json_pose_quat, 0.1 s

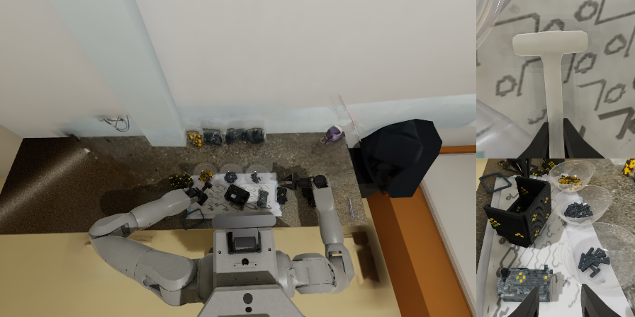R 465 -259 198, 16 90 -40, 98 -18 0, 31. L 441 224 50, 19 -19 -96, -70 -72 0, 11. Camera 31 24 1465, 43 -2 -90, -4 -100 0
{"right": {"position": [0.465, -0.259, 0.198], "rotation": [0.350, -0.643, -0.538, -0.419], "gripper": 0.031}, "left": {"position": [0.441, 0.224, 0.050], "rotation": [0.050, 0.918, -0.372, 0.126], "gripper": 0.011}}

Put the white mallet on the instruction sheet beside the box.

{"left": {"position": [0.443, 0.210, 0.037], "rotation": [0.051, 0.912, -0.387, 0.124], "gripper": 0.000}}
